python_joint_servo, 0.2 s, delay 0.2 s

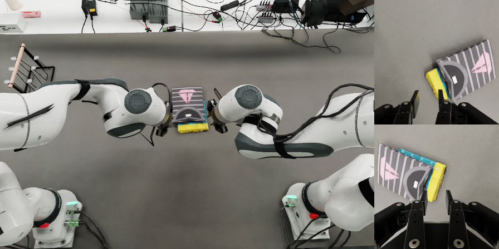R joints 44 -7 8 -148 -13 156 132, 314 -125 194, 25 17 -95, -89 -35 -29, 32. L joints -54 2 -4 -137 16 154 -143, 308 51 194, 25 -17 -95, 91 -29 29, 32. Camera -66 -7 1043, 39 -2 -92, -3 -100 1
right.servo_j([0.769, -0.130, 0.138, -2.583, -0.225, 2.718, 2.304])
right.gripper.move(0.032)
left.servo_j([-0.947, 0.032, -0.065, -2.389, 0.281, 2.687, -2.494])
left.gripper.move(0.032)

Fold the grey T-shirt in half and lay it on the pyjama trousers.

right.servo_j([0.762, -0.130, 0.143, -2.580, -0.225, 2.716, 2.304])
left.servo_j([-0.940, 0.043, -0.070, -2.378, 0.281, 2.686, -2.491])
